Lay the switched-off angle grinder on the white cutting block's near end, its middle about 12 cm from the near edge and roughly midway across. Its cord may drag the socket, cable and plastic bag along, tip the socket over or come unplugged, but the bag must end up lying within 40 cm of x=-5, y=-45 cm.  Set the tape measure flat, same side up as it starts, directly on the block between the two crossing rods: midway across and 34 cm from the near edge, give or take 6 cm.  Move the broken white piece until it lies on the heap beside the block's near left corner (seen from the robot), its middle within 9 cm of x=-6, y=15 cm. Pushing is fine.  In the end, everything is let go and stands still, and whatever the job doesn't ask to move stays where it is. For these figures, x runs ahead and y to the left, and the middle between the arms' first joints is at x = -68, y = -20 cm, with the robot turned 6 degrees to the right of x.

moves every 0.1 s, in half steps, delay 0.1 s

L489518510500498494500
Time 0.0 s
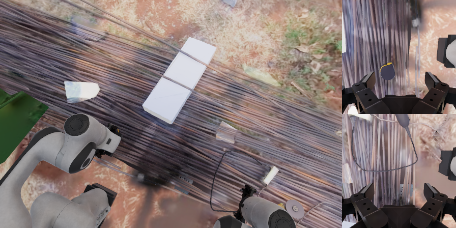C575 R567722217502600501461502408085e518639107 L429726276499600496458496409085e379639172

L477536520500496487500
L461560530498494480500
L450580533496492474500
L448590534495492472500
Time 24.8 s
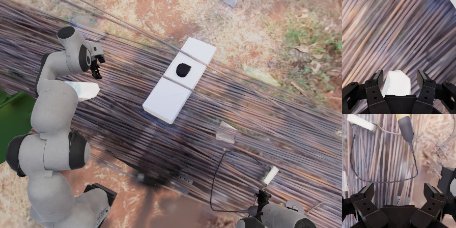C575 R586730210500600502472502404085e522637112 L397750376504600500531499405058e406654261

R570548477495488497500 L462494473499524479495
R579552476495486497500 L453494473499526477495
R565544479495488497500 L472494471498522480500
R567546480495488497500 L467494475498522480494
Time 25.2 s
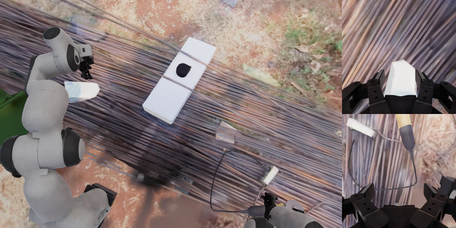C575 R595736207500600502477502403085e525635116 L385750375506600500524498403053e402654261

R571548479495488497500 L465494478499524479494
R581552478497486497500 L456494481499526477495
R570544481495490497500 L472494486499522479500
R572548481494488496500 L467498490501522479495
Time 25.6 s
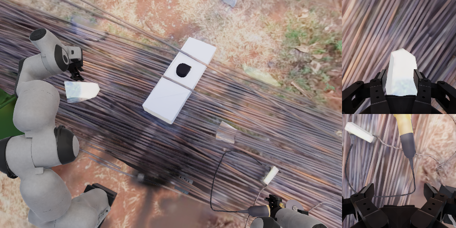C575 R603742204500600502482502402085e529633121 L374751373509600498516497401047e397654262

R573550480493488492500 L462502493501524479495
R579556478492486490500 L454508494501526477495
R565548481493488492500 L468510498499522479500
R567552480493488492500 L465516501501520479500
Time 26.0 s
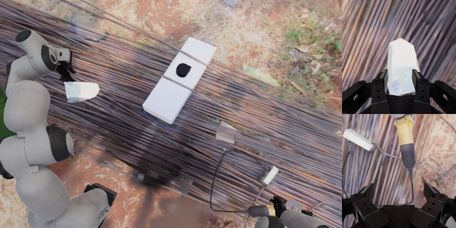C575 R611748202503600502487502401085e534632127 L362751371512599497509496400042e392655263

R571556479493488492500 L461520504503520478500
R579562476493486492500 L455524504503522476500
R567552478493488492500 L470518504503520478500
R568556478493488492500 L466522505503520478500
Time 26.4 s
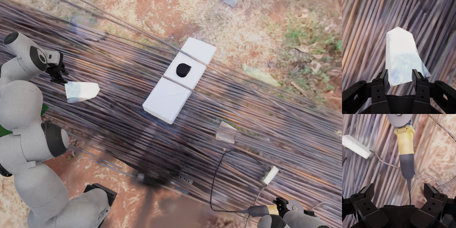C575 R619755199506600501493502400085e539631134 L351754369516599496503495400042e387658265

R569558479493488492500 L464526506505520477500
R572562476493488492500 L461530504505520475500
R563554479493490492500 L473524507505518477500
R557550481494490494500 L475522508505518477500
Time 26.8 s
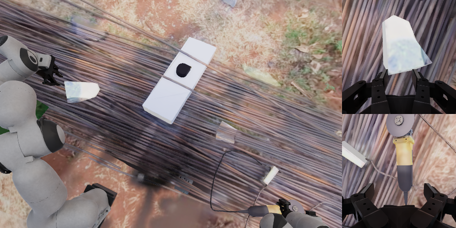C575 R627763197509600500498501400085e544631141 L341758368519598495497495400042e381662268

R550544486494492496500 L485518511506516479500
R547540489496492495500 L493514511506516479500
R543536490497494497500 L497510511506516481500
R537532490 L504508511506514481500
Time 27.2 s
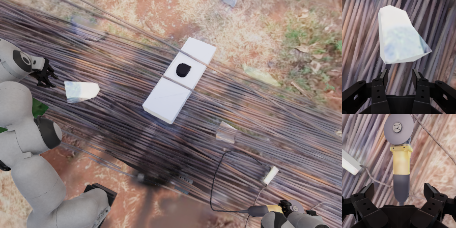C575 R632768195512599499503498400085e549633148 L333762367522597494494495400042e376666270

R533528491497496499500 L508504512506512481500
R529524493 L513502513506512481500
R529522493 L513502513506512481500
R527520493499498498500 L513502513509512482500
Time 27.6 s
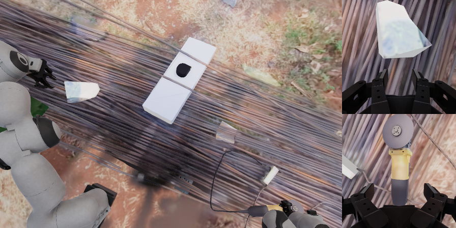C575 R635771194513599498505498400085e552634152 L330764367523597493491495400042e374669271

R527522493 L512502511509512482500
R523518494 L516500511507512483500
R520516496 L521496512507510483500
R518512496 L525494513507510483500
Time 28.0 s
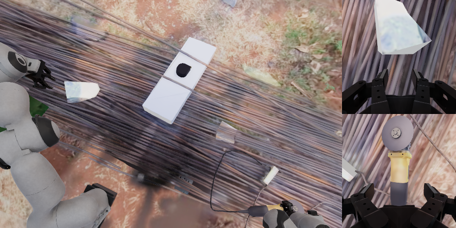C575 R637772193513599498505498400085e553634154 L327765367524597493490495401042e372671271

R514510498 L528494514507510483500
R514510498 L529494512507508483500
R514510498 L529494512507508483500
R511510496 L522496510506508487500
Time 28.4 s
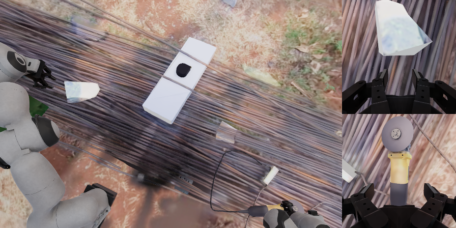C575 R638773193513599498505498400085e554635155 L329765367527596494489497401042e372671272

R508508498 L513496506504506492500
R504504501 L507498502
hold
hold
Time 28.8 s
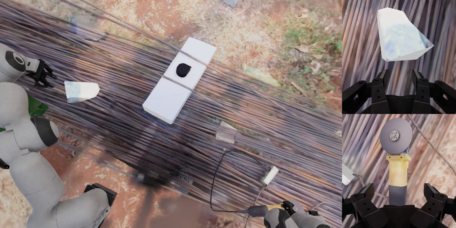C575 R639774193514599498505497400085e555635156 L331764368531595495485499401042e371672272

R497496503
R496498501
R494498502
R496498501
R496498501
R496498499
R497498499
R497498499
R497498499
R497498499
R497498499
R497498499
R496498499
R496498499
R496498499
R496498499 L501520502
R496498499 L501540504500502500500
R496498499 L502568508500506500500
L502590514501508502500
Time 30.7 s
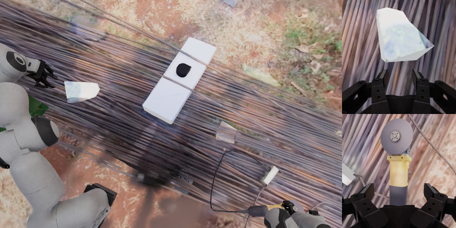C575 R639774193514599498505497400085e555635156 L331766368531595494485499401042e371673272

L501584516503508501500
L502588520503508501500
L502586525504510501500
L498570526504508501500
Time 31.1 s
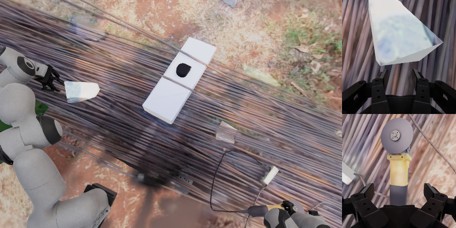C575 R639774193514599498505498400085e555635156 L333780368531595491482497402042e370678275

L506558523506508500500
L513546519506506500500
L521526514506504500500
L528512510
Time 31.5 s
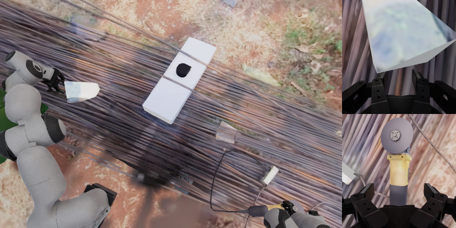C575 R639774193513599498505498400085e555635156 L335789369530595491478497402042e370684277

L541502503
L551498496
L572496487504504499500
L592494478501506497500
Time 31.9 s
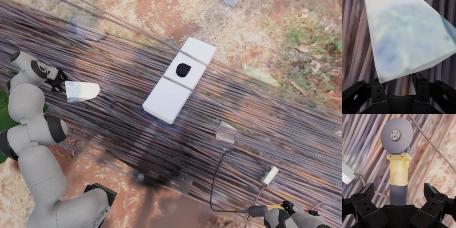C575 R639774193513599498505497400085e555635156 L338791371529595492477499403042e372683278

L610494475501506496500
L617494472501508496500
L618492470501506496500
L613490467499506496500
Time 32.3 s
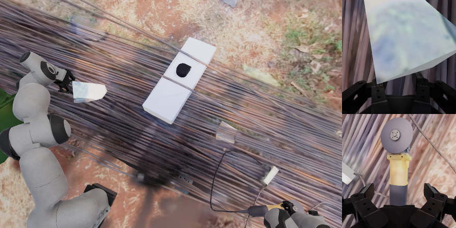C575 R639774193513599498505497400085e555635156 L350792370528596491474499404042e378678277

L611490466499506496500
L608490464499504496500
L606490465499504496500
L606490465499504498500
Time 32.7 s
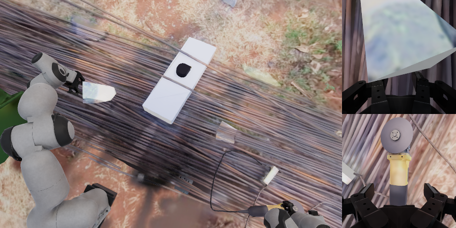C575 R639774193513599498505497400085e555635156 L364792368528595490469499405042e384673276

L607490467
L607490467499504498500
L606490465
L605490468499504498500
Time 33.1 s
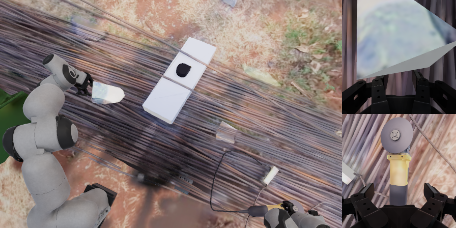C575 R639774193513599498505497400085e555635156 L377793366528595489466499406042e389670274

L577488471
L571488473499502498500
L563488475499502498500
L561488476
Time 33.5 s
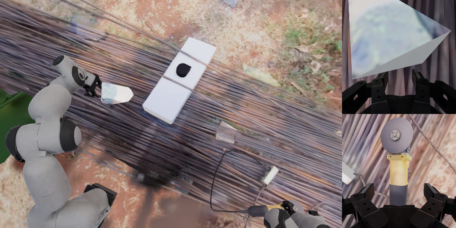C575 R639774193513599498505497400085e555635156 L388793363528595488464499407042e393667273

L550488479
L547486483502500499500
L543486484
L543486484502500499500
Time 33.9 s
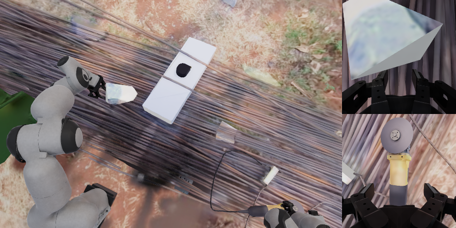C575 R639774193513599498506497400085e555635156 L394793362528595487463499407042e395666272

L541488482
L541490482
L542490482500500500500
L547490483
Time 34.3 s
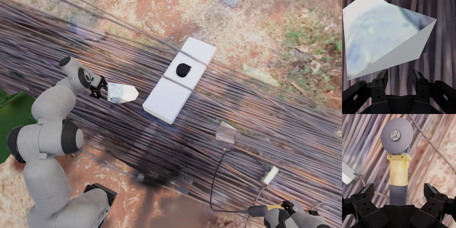C575 R639774193513599498506497400085e555635156 L396793362528595488462499407042e396665272

L547490483
L541490484
L535490484
L529488486
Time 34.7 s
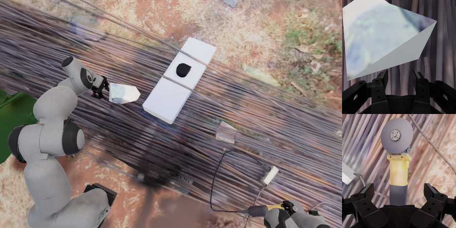C575 R639774193513599498506497400085e555635156 L398793361528595487462499408042e396665272

L527488485
L527488485
L527488485
L525488487
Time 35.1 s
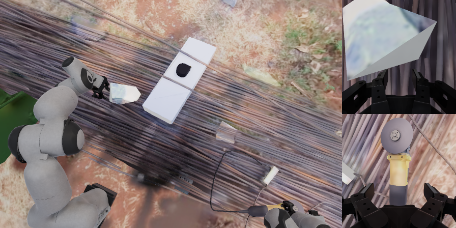C575 R639774193513599498506497400085e555635156 L399793361528595488462499407042e397665271

L518490492
L507494496
hold
L491500505
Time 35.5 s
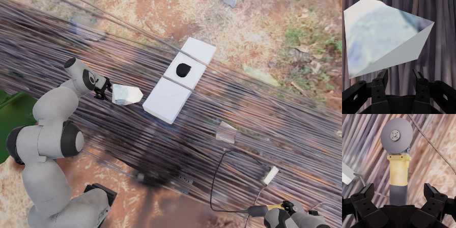C575 R639774193513599498505497400085e555635156 L403792359529595487462499407042e397663270

L491500505
L491500505
L491500505
L491500505
L491500505
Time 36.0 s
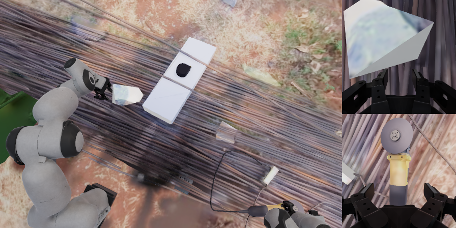C575 R639774193513599498505497400085e555635156 L403791359529595488462499407042e397663270

L493502504
L493502504
L492504502
L492504502
L492504502
L495504504
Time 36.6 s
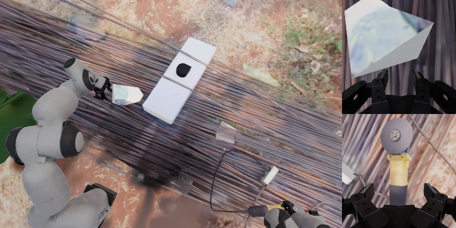C575 R639774193513599498505497400085e555635156 L402791359529595488462500407042e397662269

L497504503
L499504503
L499504503
L499504503
R499514503494498494500 L487498506
R495526504488498489500 L477490512
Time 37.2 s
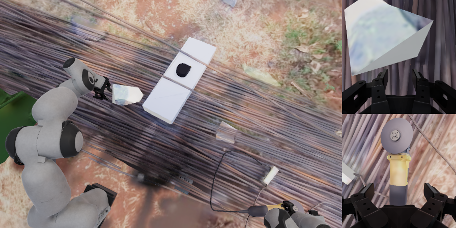C575 R639774193514599498506497400085e555635156 L402791359528595488462500407042e397662270

R489548510479498482500 L457474516
R482568516475498476500 L442458517500502500500
R477576520475496476500 L441438507502502506516
R477576520479496480500 L448422494505502509516
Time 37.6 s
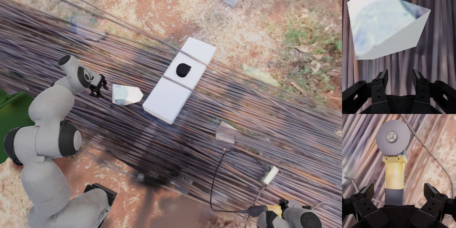C575 R638778193523596486505485401085e556637161 L395788362527596488463499407042e395662269

R485566518479496482500 L462412481506502511515
R492558515479496480500 L471402469506502513517
R501552516479496480500 L476400458505502515514
R502550518480496479500 L479404448505500515513
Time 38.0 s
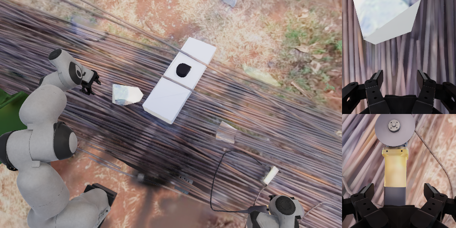C575 R633788195532591475504472404085e556641174 L386777364520598492462500408064e394658265

R515556508486496483500 L479406444504500513514
R528562495491498490500 L477408442504500513513
R539566485496498495500 L478410444504498513512
R546568479 L488438451502498508500
